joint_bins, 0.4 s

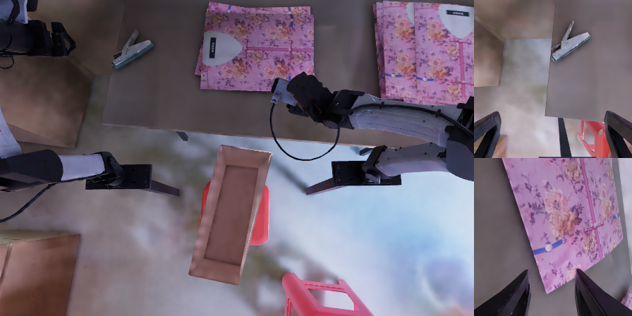R joints 56 79 40 -15 27 -30, 250 -170 95, 68 18 -71, 73 -30 62, 43. L joints 12 77 98 -84 5 11, 274 443 310, 47 1 -88, 0 -100 -2, 98. Camera -119 -8 849, 20 2 -98, -1 -100 -3

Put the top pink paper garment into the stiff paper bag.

141 169 129 177 129 90 84 128 128 128 128 128 128 255
